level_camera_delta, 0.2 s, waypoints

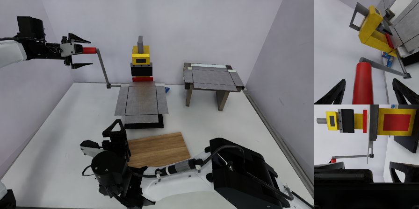R -120 419 339, -5 1 100, 2 100 -1, 84. L -275 267 616, 84 26 48, 2 87 -50, 80. Camera 589, 1 66 75, 100 -1 0

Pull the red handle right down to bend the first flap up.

R499502500499499500501 L499494498501499500501
